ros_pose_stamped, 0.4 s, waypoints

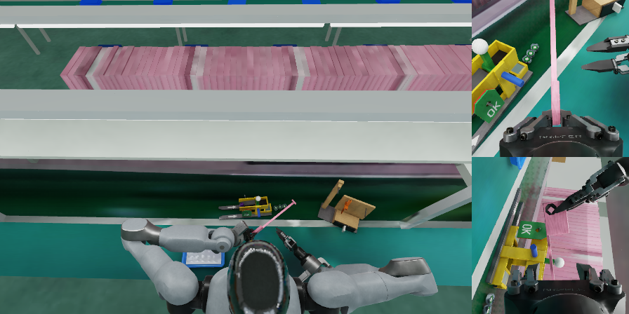R 318 -144 159, 74 67 -6, -4 14 99, 55. L 314 -33 151, 37 -50 -79, -81 -59 0, 12. Camera -81 37 1383, 57 3 -82, 2 -100 -2
right_pose: {position: {x: 0.3178, y: -0.1443, z: 0.1588}, orientation: {x: 0.252, y: 0.684, z: 0.606, w: 0.319}}
right_gripper: {position: 0.0548}
left_pose: {position: {x: 0.3141, y: -0.0327, z: 0.1509}, orientation: {x: 0.842, y: -0.429, z: 0.293, w: 0.147}}
left_gripper: {position: 0.0120}

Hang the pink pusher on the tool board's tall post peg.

right_pose: {position: {x: 0.3164, y: -0.1441, z: 0.1561}, orientation: {x: 0.214, y: 0.689, z: 0.605, w: 0.336}}
right_gripper: {position: 0.0562}
left_pose: {position: {x: 0.3272, y: -0.0596, z: 0.1526}, orientation: {x: 0.851, y: -0.408, z: 0.298, w: 0.143}}
left_gripper: {position: 0.0000}
